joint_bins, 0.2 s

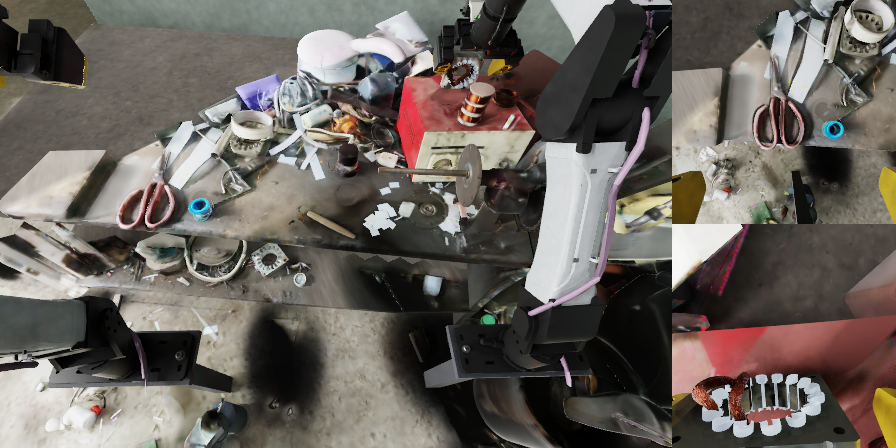R joints 3 132 136 -77 2 4, 506 -292 169, 29 -2 -96, -4 -100 1, 94. L joints 12 77 96 -84 7 12, 272 346 307, 45 -3 -89, -3 -100 2, 94. Camera -86 -7 547, 52 -2 -85, -2 -100 1

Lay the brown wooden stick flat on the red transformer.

129 112 122 131 128 127 254 128 128 128 128 128 128 255
